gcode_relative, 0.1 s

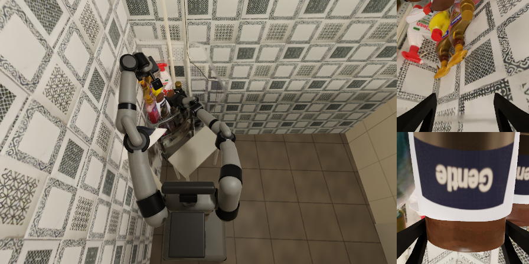R 649 146 211, 64 72 -25, -75 66 1, 72. L 552 228 490, 40 30 -86, -63 78 -2, 59. Camera -158 -35 1229, 47 0 -88, 0 -100 0

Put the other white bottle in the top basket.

T1 G91 G1 X0.0 Y0.3 Z-2.0 A0.0 B0.0 C0.0 S31.0
T2 G91 G1 X0.0 Y0.0 Z0.0 A0.0 B0.0 C0.0 S60.0
